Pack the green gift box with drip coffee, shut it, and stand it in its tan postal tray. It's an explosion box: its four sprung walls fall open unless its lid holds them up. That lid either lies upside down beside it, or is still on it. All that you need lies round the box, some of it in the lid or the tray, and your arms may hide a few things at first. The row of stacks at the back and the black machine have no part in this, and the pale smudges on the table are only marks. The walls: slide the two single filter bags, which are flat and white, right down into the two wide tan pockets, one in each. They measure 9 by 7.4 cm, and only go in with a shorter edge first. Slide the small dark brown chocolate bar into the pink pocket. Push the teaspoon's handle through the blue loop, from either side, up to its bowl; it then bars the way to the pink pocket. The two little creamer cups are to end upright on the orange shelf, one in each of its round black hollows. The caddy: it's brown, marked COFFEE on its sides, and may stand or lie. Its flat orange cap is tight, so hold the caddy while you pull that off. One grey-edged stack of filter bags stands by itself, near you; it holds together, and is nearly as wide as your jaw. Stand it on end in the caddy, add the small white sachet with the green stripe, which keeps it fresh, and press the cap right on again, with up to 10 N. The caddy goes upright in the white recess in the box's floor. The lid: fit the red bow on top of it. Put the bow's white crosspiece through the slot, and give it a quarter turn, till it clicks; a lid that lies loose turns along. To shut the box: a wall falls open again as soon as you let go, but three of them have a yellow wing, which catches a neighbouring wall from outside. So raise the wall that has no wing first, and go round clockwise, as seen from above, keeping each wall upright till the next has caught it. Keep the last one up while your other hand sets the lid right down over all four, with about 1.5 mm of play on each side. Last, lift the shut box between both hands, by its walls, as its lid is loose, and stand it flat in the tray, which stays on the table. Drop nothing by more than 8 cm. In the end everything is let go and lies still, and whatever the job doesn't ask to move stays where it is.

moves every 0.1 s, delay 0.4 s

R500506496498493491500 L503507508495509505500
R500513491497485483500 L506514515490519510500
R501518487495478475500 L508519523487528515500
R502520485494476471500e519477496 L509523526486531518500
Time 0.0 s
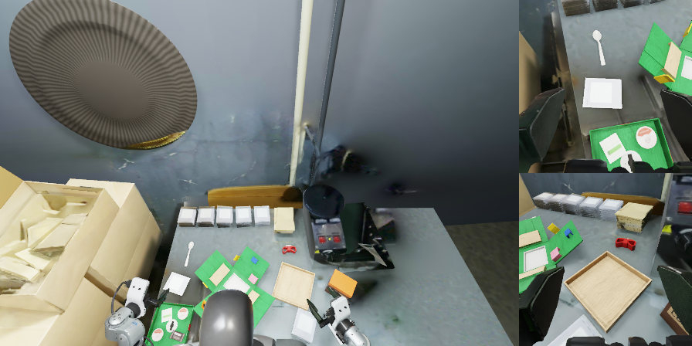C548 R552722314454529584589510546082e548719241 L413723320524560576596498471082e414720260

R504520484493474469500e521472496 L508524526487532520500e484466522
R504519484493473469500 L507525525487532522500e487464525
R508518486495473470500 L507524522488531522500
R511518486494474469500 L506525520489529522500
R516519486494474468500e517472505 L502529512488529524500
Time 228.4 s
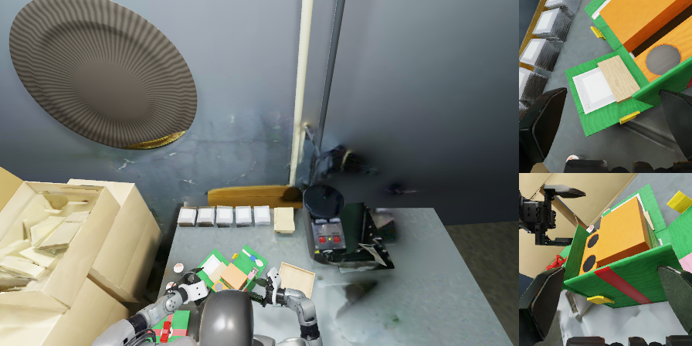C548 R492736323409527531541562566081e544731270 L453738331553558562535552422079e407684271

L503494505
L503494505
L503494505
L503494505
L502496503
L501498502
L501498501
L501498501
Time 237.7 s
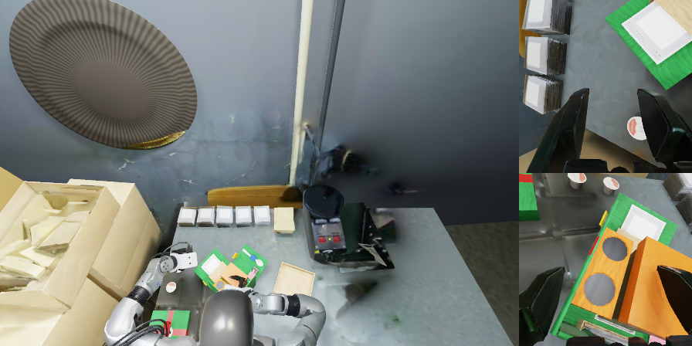C548 R470741322429558540529472592081e545716300 L432739354534579551521547414024e410691284

R502497509503503500500 L502510502495488483500
R502497508503502500500 L502509502495489484500
R502497508503503500500 L502513499494489485500
R503497508503503500500 L503514498494490485500
R503497508503502500500 L501507500497493490500
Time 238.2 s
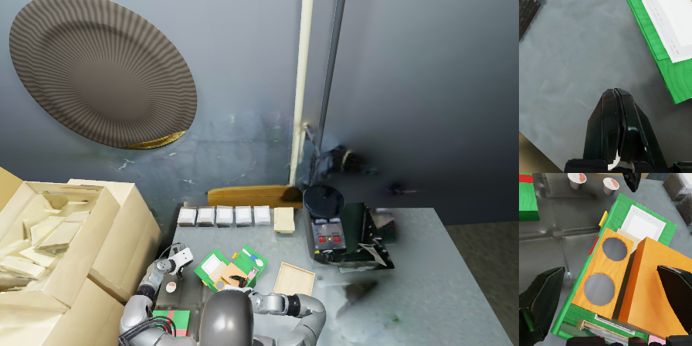C548 R470740322428557540529472592081e545716300 L432754354548574547554518418000e413701289

R503497508502502500500 L498501501499496495500
R503497508502502500500 L497497502
R502497508503503500500 L498498501
R502497509503503500500 L499498501
R503497509503503500500 L499498501
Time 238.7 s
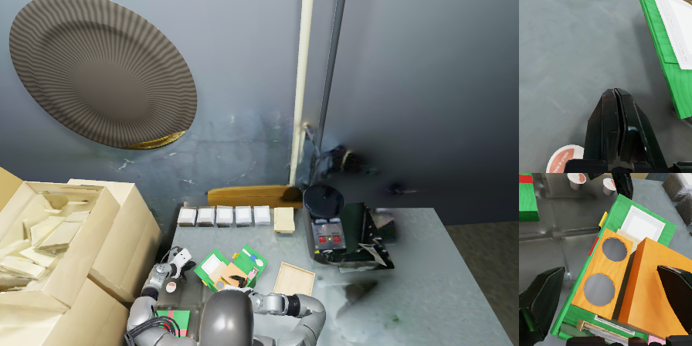C548 R470740322428557540528472592081e545716300 L433759353555569547565501424000e415706290

R503497509503502500500 L499498501
R503497509503502500500 L498498501
R503497509503503500500 L498498501
R503497509503503500500 L499498501
R503497509503503500500 L499498501
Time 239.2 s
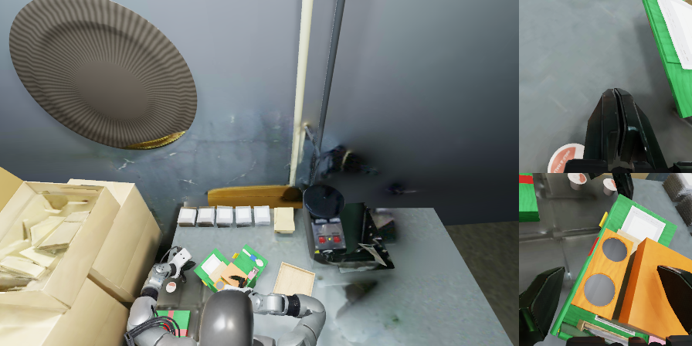C548 R470740322428557540529472592081e545716300 L433759353555569547565500424000e415706290

R503497509503503500500 L499498501
R503497509503503500500 L498499501
R503497509503503500500 L503504497
R503498509503503500500 L507510493
R503497509503503500500 L512513491
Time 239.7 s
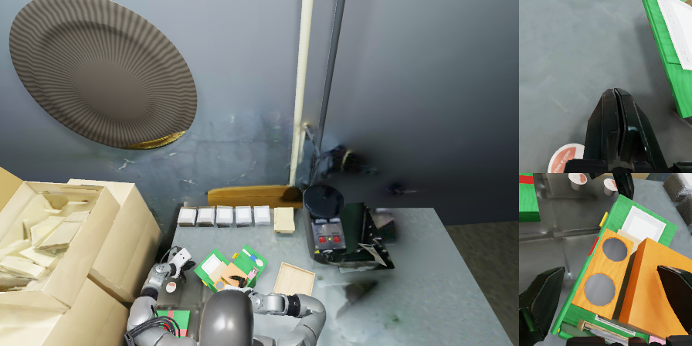C548 R470740322428557540528472592081e545716300 L433759353555569547565500424000e415707290

R503498508502502500500 L514513493
R502498508502502500500 L513497492500501496500
R502498508502502500500 L511482490500502492500
R503498508503503500500 L511472488500503488500
R503497508503503500500 L514469487501504485500
R502497508503502500500 L518470485501505483500
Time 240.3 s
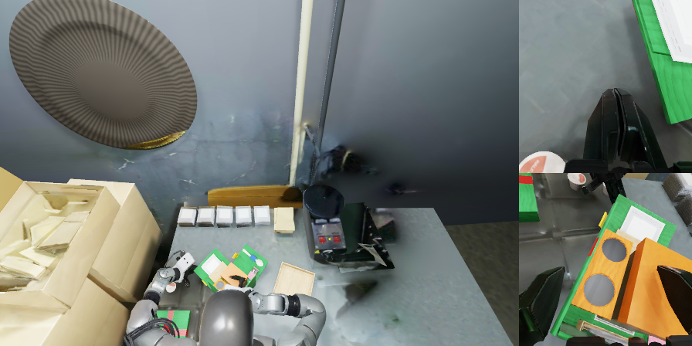C548 R470740322428557540529472592081e545716300 L437763350556568547565500424000e414707287

R502497508503502500500 L519471484502505482500
R502497507503502500500 L521475482502505481500
R502497508503502500500 L520479483502505482500
R502497508503502500500 L516485488502504486500
R502497508503502500500 L512489490502504488500
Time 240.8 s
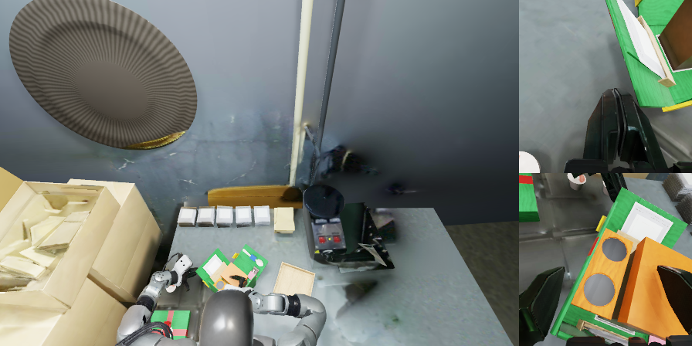C548 R470740322428557540529473592081e545716300 L443753343571556543559486421000e410704282

R502498507503502500500 L510492490502503489500
R502498508503502500500 L510494490501503489500
R502498507503502500500 L508495492501502491500
R502498507502502500500 L506496495501502493500
R503498507502502500500 L504498495501501495500e501508495
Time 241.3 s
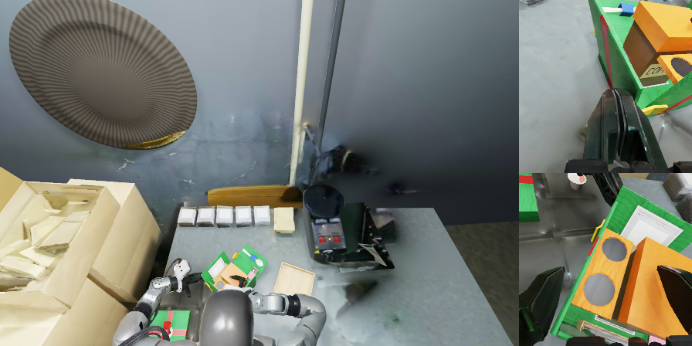C548 R470740322428557540529472592081e545716300 L449747336584539539550475417000e409704279

R503498506502502500500 L504499495500501495500
R502498506502502500500 L503499495500502496500
R502498506502503500500 L504499495501502496500
R502498506502503499500 L504501495500502496500
R502498506502502500500 L502500496
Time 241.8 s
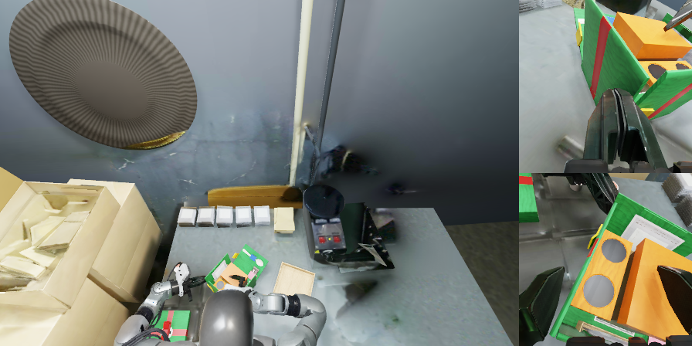C548 R470740322428557540529472592081e545716300 L452747334588529538546469416000e410707278

R502499505 L500500498
R502499505
R502499505
R502499504
R502499504
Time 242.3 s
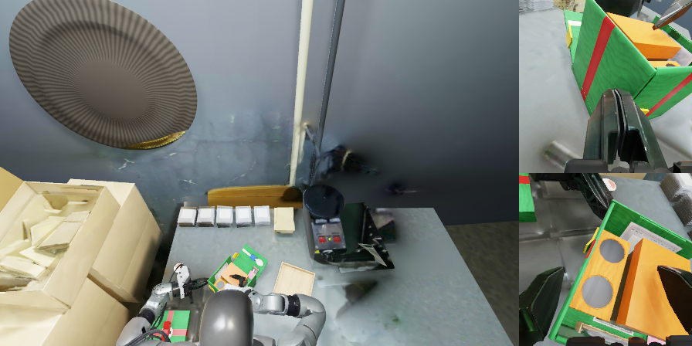C548 R470740323428557541529472591081e545716300 L454747332590524535542468415000e410709277

R502500504
R502500504
R502499504
R502499504
R502500504
R502499504
R502499504
R501493496500503499500
R500488488499504500500
R492482494493507502500
R486481506488510502500
R482480518484514503500e459497517
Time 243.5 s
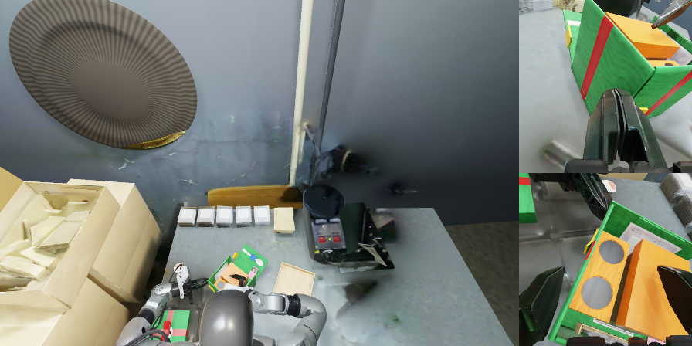C548 R470739323429556542531471591081e542717300 L453747332591524535542468415000e410709277

R484481524483516502500e469485520
R491479538481521504500
R495476550480525508500
R512481561486525507490
R524487563492522506490
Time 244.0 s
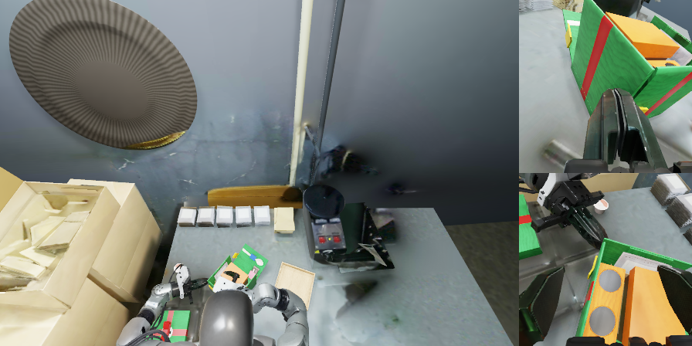C548 R463729327433558545546485587081e530718304 L453747332590524535542468415000e410709277

R538496561499517504479
R545500561504515502483
R551507555507510501477
R552513550508507500484
R555521543508503499477
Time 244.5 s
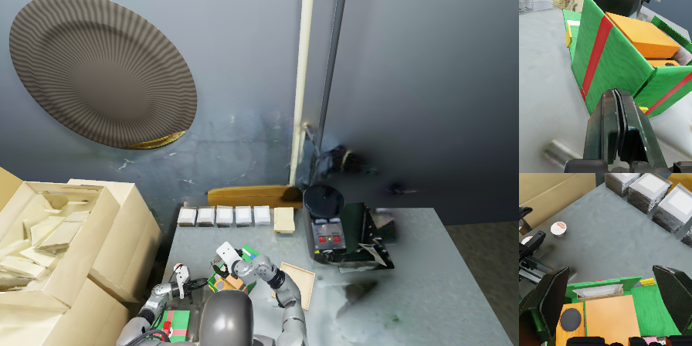C548 R469723350443562555572505569066e529710310 L453747332590524535542468415000e410709277

R553523539509499499484
R553531530509495499475
R552536524509492498482
R545542509506487498479
R538546499504483497487
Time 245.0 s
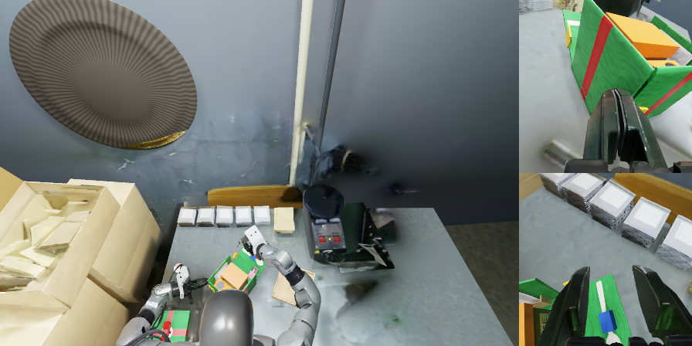C548 R494732370449557565579500562030e543708307 L453747332590524535542468415000e410709277

R525540488501483497500
R514534482499484498500
R504528477497485499500
R501526477497486499500
R502516485498491499500
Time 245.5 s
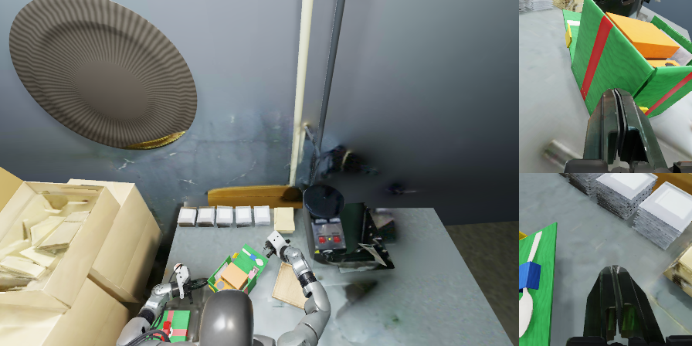C548 R512752372438555556566496575000e548711302 L453747332590524535542468415000e410709277

R503507494499496499500
R503501500
R502500501
R502499502
R501498502
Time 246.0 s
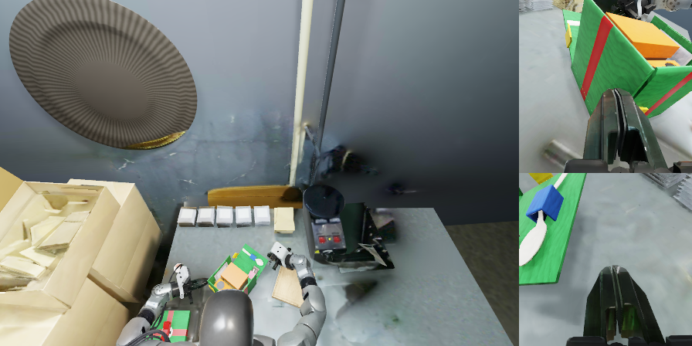C548 R512761364430557543551500586000e545714301 L453747332590524535542468415000e410709277

R501498502
R501497502
R500497502
R501497502
R502498502
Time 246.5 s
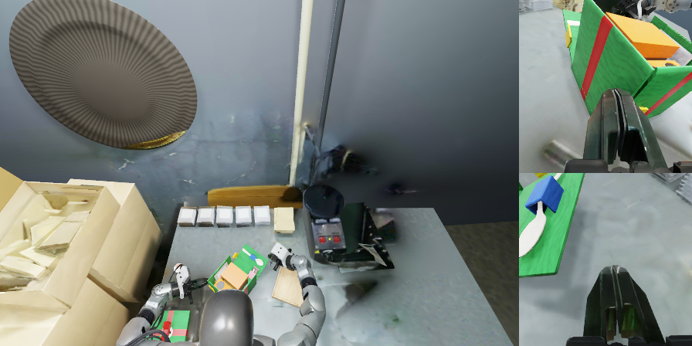C548 R512762363430557542551500586000e545714301 L453747332590524535542468415000e410709277

R503498502
R503499502
R503499502
R503499503
R503498502
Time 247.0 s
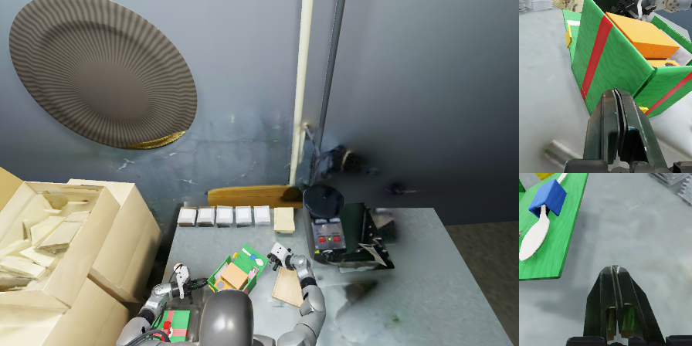C548 R511761363429557542551500586000e545714301 L453747332590524535542468415000e410709277

R503498502
R502497502
R503499502
R503499502
R498502499501499499500
R493506496500498498500
R485507496
R481508497
R485496493499498502500
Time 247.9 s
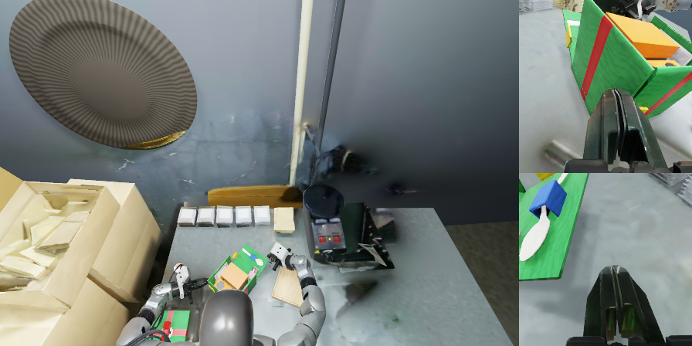C548 R511761363429557542551500586000e545715301 L453747332590524535542468415000e410709277

R492483489497496504500
R493474485495493508500
R491471483494491512500
R490473480493490513500
R490475478493490513500
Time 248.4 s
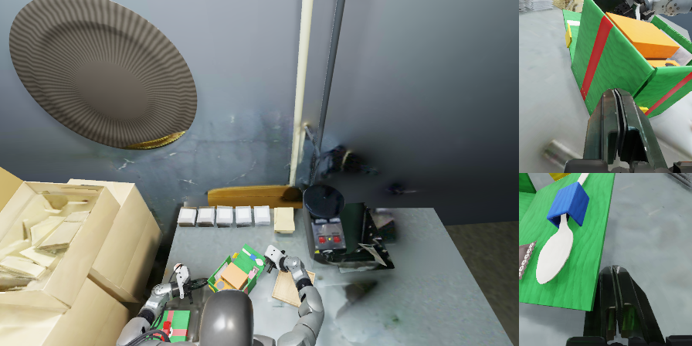C548 R505762360427557538547501588000e545715300 L453747332590524535542468415000e410709277

R489480477493491513500
R489484478494491513500
R492488484496493510500
R494491488496494509500
R495494489496494509500
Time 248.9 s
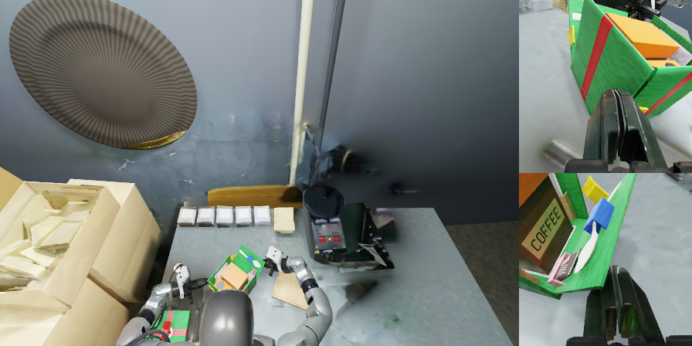C548 R500753350414547520531517593000e549714298 L453747332590524535542468415000e410709277

R497496490496495509500
R498497492497496507500
R499497495498498505500
R499498496498498504500
R499499496497498505500
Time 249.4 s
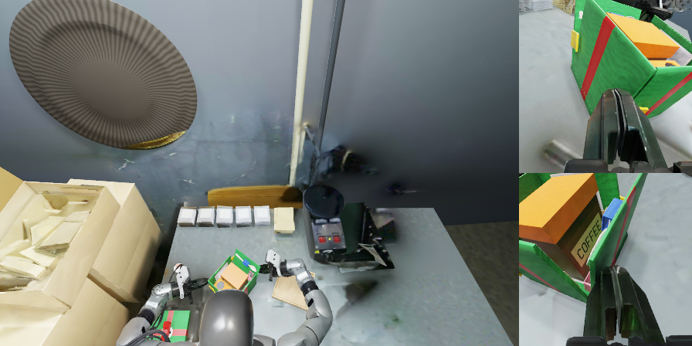C548 R497751343407536507517527595000e549715297 L453747332591524535542468415000e410709277

R499499495497497505500
R498499495498497505500
R499498497499498504500
R499497500
R500496502
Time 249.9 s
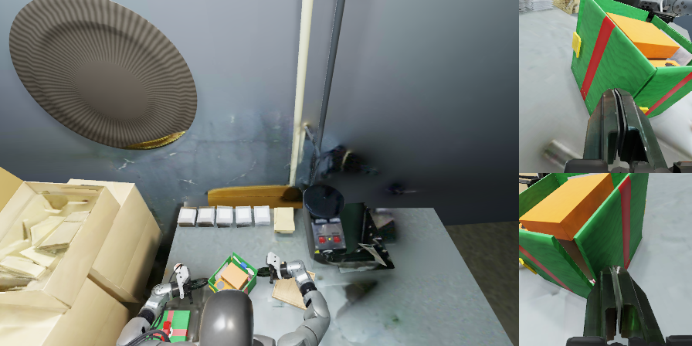C548 R496751340405531501511532594000e548716297 L453747332591524535542468415000e410709277

R500496502
R500496502
R500496502
R500496502
R500496502
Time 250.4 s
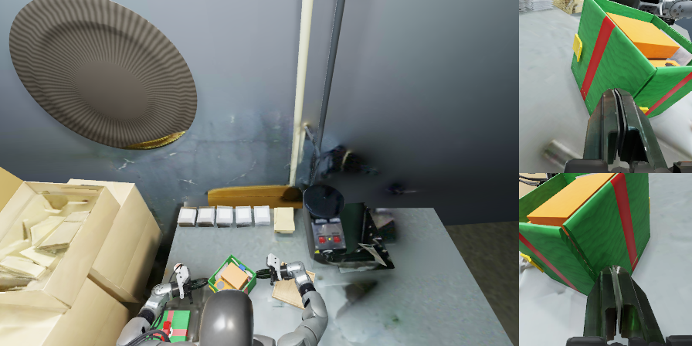C548 R496752339404529498508533594000e547717297 L453747332591524535542468415000e410709277

R500496502
R500497502
R500498502
R500498502
R500498502
R500498502
R500498502
R500498502
R500498502
R500498502
R500498502
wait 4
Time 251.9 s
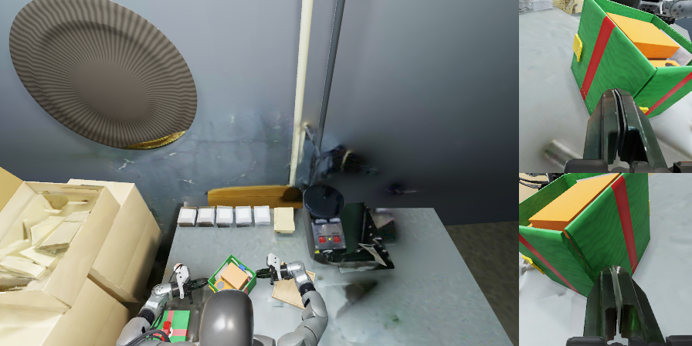C548 R496751339404528499508533594000e547717298 L453747332591524535542468415000e410709277

L489498500500500501514
L477496499501500502507
L476499501503503508500
L482502502505507513500
L486507501507511519510
L486510499508512522510
L484510498511514526506
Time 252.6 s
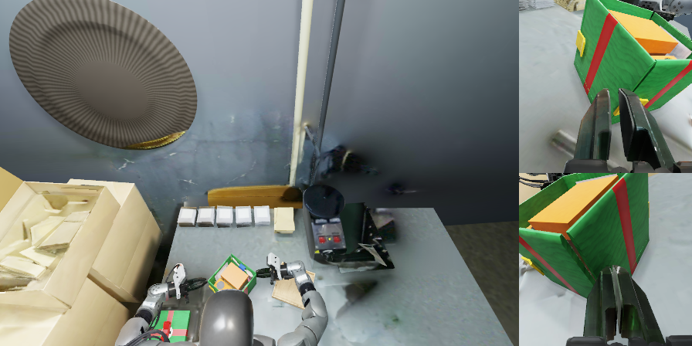C548 R496751339404527499508533594000e547717298 L448746332590526534542469414005e410708277

L482509497513516529500
L480508497516518532508
L480507497518519532508
L481504496520521532512
L481502496521522532508
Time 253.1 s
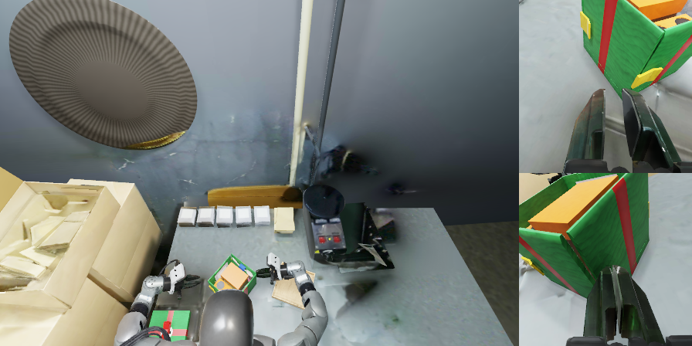C548 R496751339404527499508533594000e547717298 L442748332583551524530496405014e409704279

L481499496521523532512
L481497496521524531509
L481496495521526530514
L482494496520527530510
L482493496519528529514
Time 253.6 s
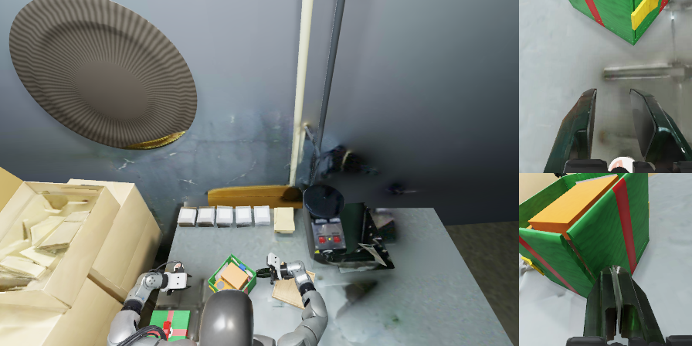C548 R496751339404527499508533594000e547717298 L433750331557579523493533406032e408697278

L482493497518529529510
L481494497514531529506
L480495497511532529500
L479498498507534528500
L477501498504534528500
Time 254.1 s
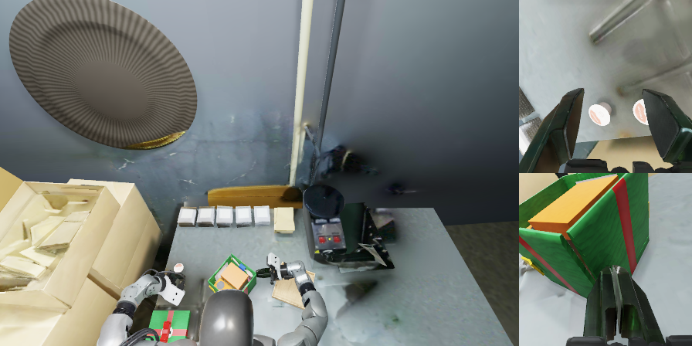C548 R496751339404527499508533594000e547717298 L424747328527591532436542435055e407689274

L479506499499532525500
L479510500496530522500
L482512501494523517500e501520516
L481512500493518514500e502518515
L486514502496511509500
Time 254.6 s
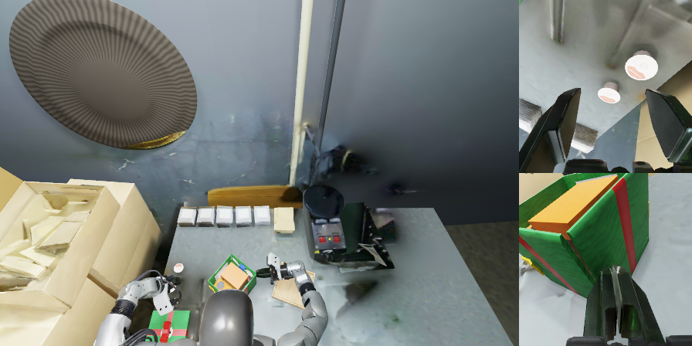C548 R496751339404527499508533594000e547717298 L417747327510594532404518477055e407688275

L488517504498506507500
L493513503499502504500
L495507501
L496502500
L498501500
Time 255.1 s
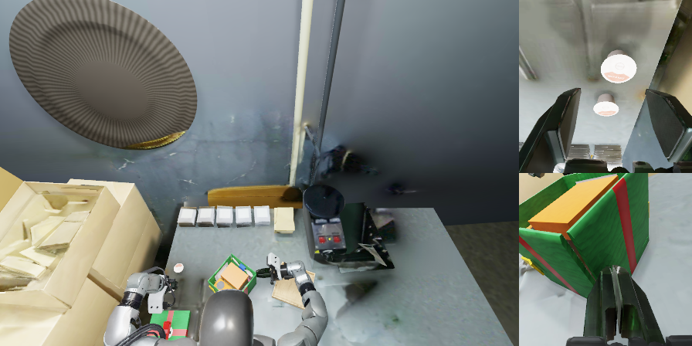C548 R496751339404527499508533594000e547717298 L413754328501597524400501504055e408694280

hold
hold
L498500500
L498500500
L498500501
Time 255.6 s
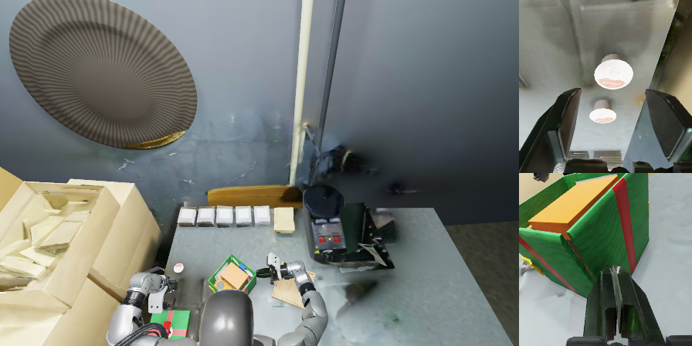C548 R496751339404527499508533594000e547717298 L412756328500597523400499504055e408696281

L498500501
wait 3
L500506501
L500512502
L500510502
L498510501
L498510501
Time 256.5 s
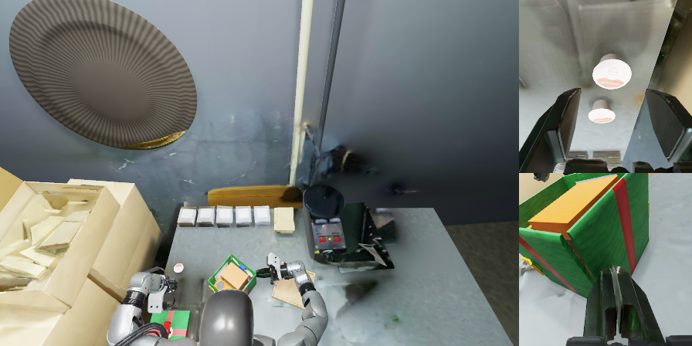C548 R496751339404527499508533594000e547717298 L412756328500597523400499504055e409696281

L499511501
L498507500
L499506499
L499507499
L499508500
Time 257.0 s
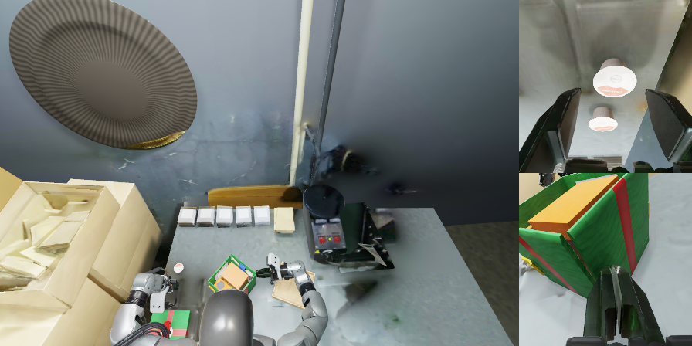C548 R496751339404527499508533594000e547717298 L412760330500597523400499504055e409698282

L499508500
L499507500
L499505499
L499503499
L499502499501500500494
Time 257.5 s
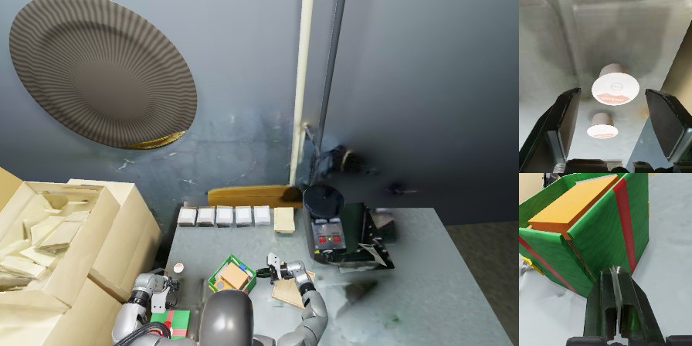C548 R496751339404527499508533594000e547717298 L412763330500597523400499504055e410700283

L499502499500500500494
L499501499500500500488
L499500499500500500488
L500500499500500500488
L499500499500499500488
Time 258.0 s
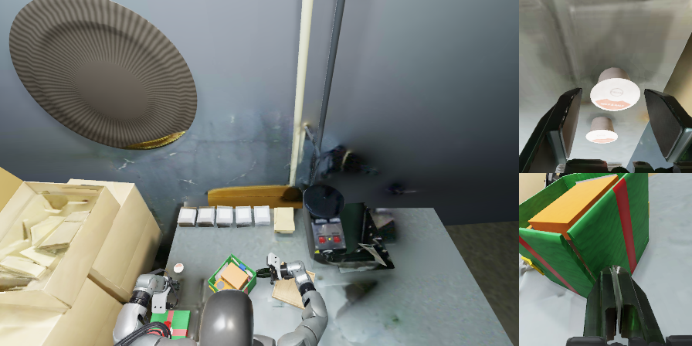C548 R496751339404527499508533594000e547717298 L412764330500597524400499504050e410700283

L498500499500499500488
L498500499500499501488
L499500499500500501494
L499500499500500500494
L498500499500499500494
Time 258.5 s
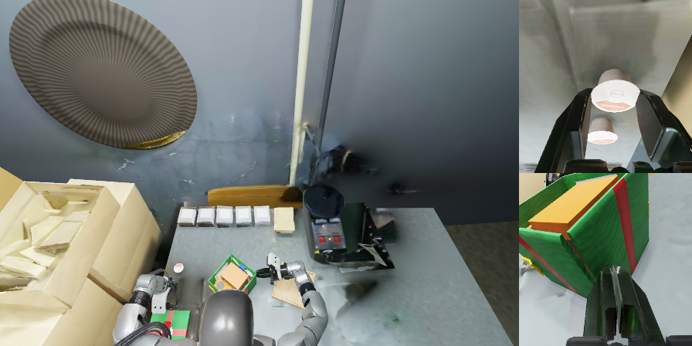C548 R496751339404527499508533594000e547717298 L412764330500597524400499504035e410700283

L498500499500499500504
hold
hold
L499485499
L499470499
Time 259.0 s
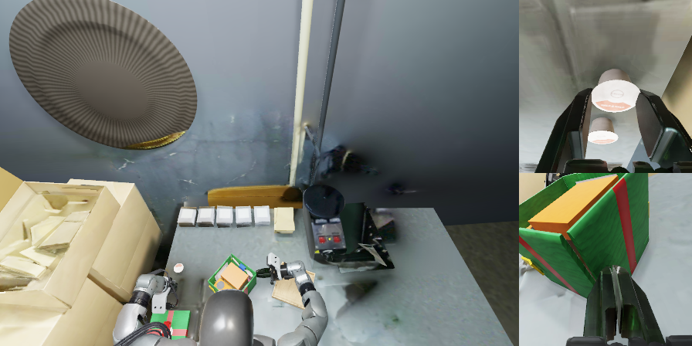C548 R496751339404527499508533594000e547717298 L412764330500597524400499504035e409700283

L514461508504502499500
L527461516507504497500
L541458521509507496500
L547452523510508496500
L555450518507512495500
L561451513505514494500
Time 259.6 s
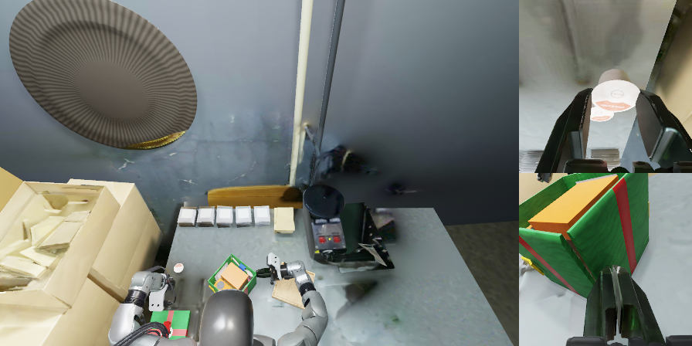C548 R496751339404527499508533594000e547717298 L414753332499596527400498505035e409696283

L564457503500518494500
L566463494496521495500
L566475482491524497500
L563486473489526500500
L550504468489523505500
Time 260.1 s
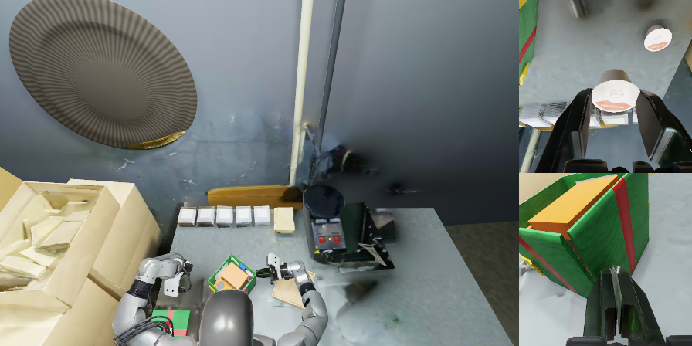C548 R496751339404527499508533594000e547717298 L437731341510592539403501522035e413691290

L538515468491519508500
L523522476495512509500
L515522484498508507500
L507515493499504504500
L503507498
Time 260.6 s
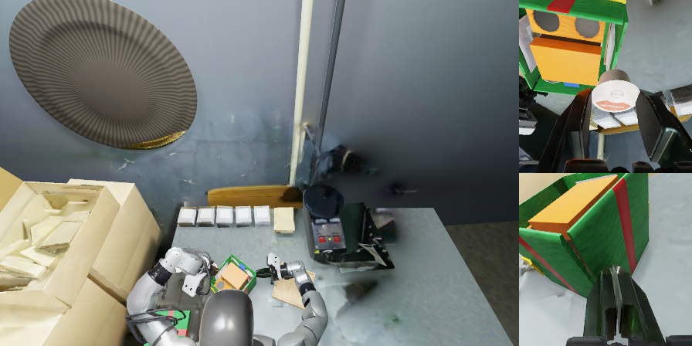C548 R496751339404527499508533594000e547717298 L463726330517596522417502556035e420686300

hold
hold
hold
hold
hold
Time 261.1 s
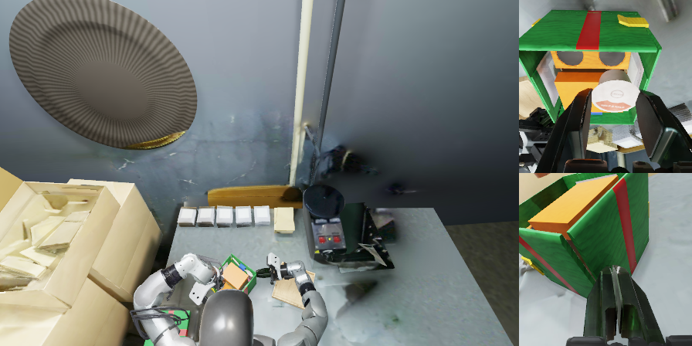C548 R496751339404527499508533594000e547717298 L465731327513597520420499561035e422687302

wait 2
L500507500
L500514500
L500511501
L501509501
L501509501
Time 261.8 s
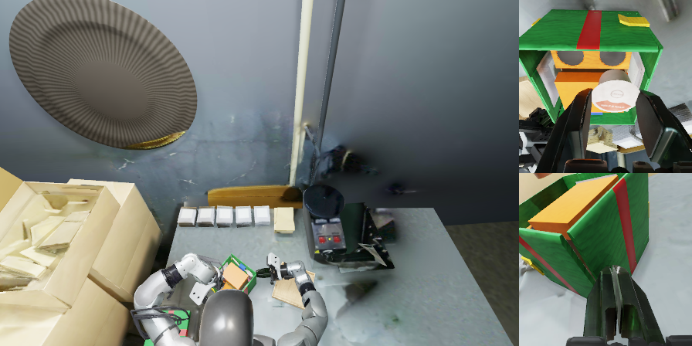C548 R496751339404527499508533594000e547717298 L465732327513597519420499561035e422688302

L501511501
L501507502
L501506501
L501505501
L501505500
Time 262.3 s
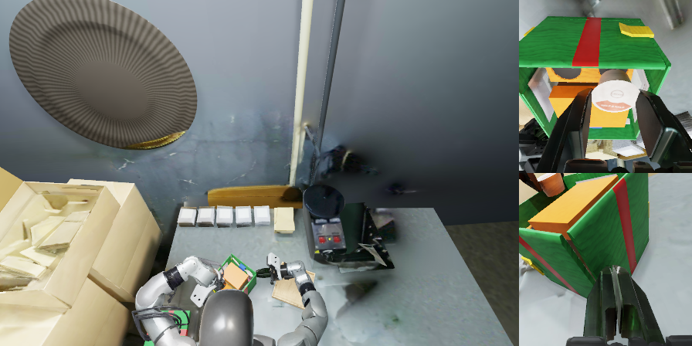C548 R496751339404527499508533594000e547717298 L465738326513597519420499561035e422691302

L501505501
L501505500
L501505501
L501503501
hold
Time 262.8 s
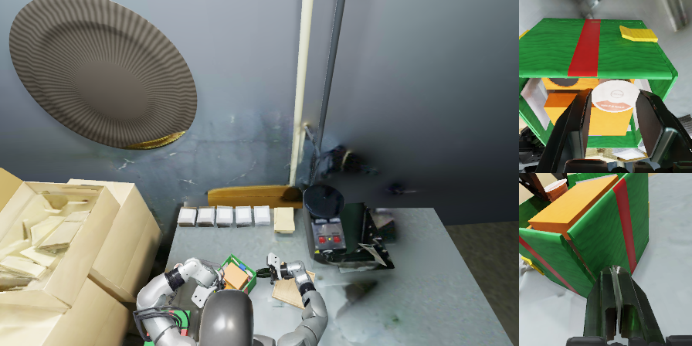C548 R496751339404527499508533594000e547717298 L465740327513597519420499561035e422694302

hold
hold
L500501499501500500514
L500501499501500500510
L500499500501500500505
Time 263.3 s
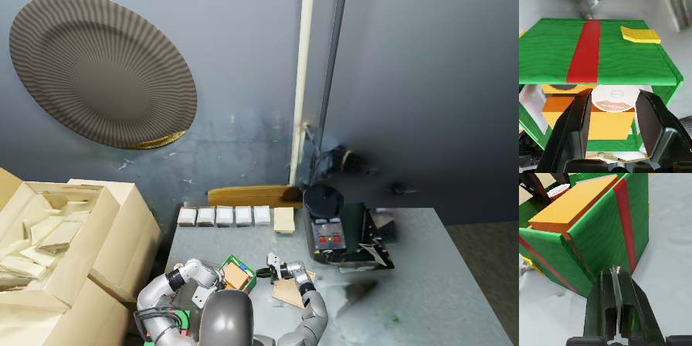C548 R496751339404527499508533594000e547717298 L465742327513597520420498561035e422695302

L499498501
L499498501
L499498501
L499498501
L499499501
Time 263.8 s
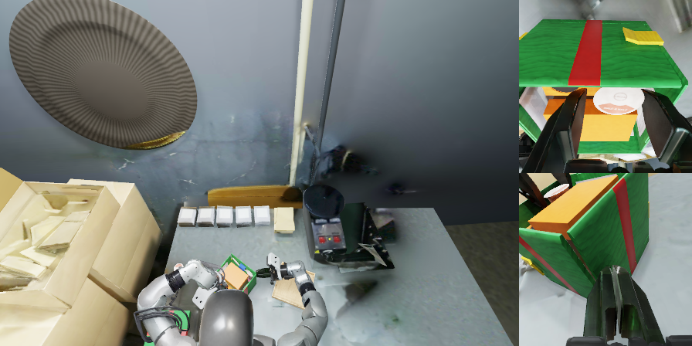C548 R496751339404527499508533594000e547717298 L466742326513597520421498561045e422694302

L498485501
L497472502500499500500
L490469502495497497500
L483477501491494495500
L473479505489490493500
L468477509489488492500
L470483510491489494511
L475490508493491496511
L478495507495492498506
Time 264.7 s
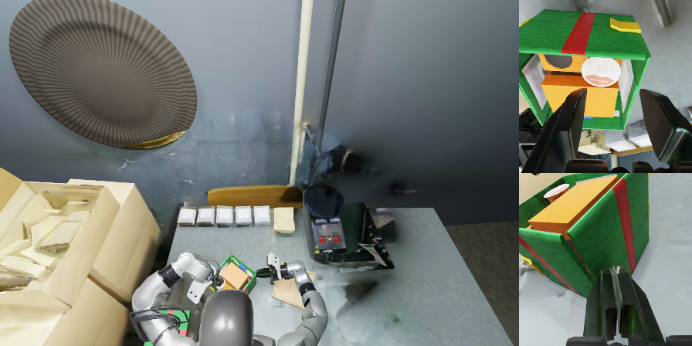C548 R496751339404527499508533594000e547717298 L460731329516597516416504555045e421688301

L478497509496493499500
L472502511496492502500e507474499
L468508511496491504500
L463515513497490505500
L460516518500491506500
